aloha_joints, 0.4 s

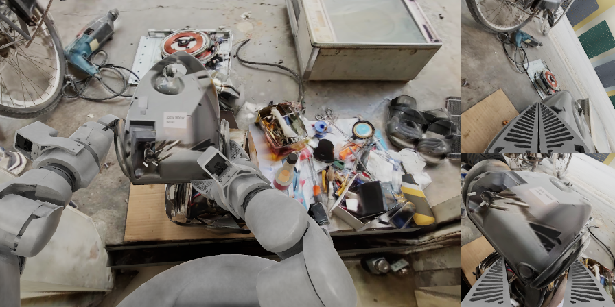R joints -47 -9 -36 -120 -31 -68 29, 544 36 271, 65 34 -68, 67 -69 29, 120. L joints 55 -3 -14 -116 -72 36 43, 635 271 323, 85 -1 -52, 45 -49 75, 0. Camera 260 2 827, 49 -1 -87, -1 -100 0
[0.965, -0.058, -0.249, -2.026, -1.256, 0.633, 0.745, 0.00, -0.813, -0.156, -0.636, -2.094, -0.537, -1.187, 0.506, 1.00]

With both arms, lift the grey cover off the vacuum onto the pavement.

[0.742, -0.026, -0.277, -1.890, -1.236, 0.652, 0.949, 0.00, -0.683, -0.007, -0.618, -1.795, -0.438, -0.959, 0.461, 0.99]
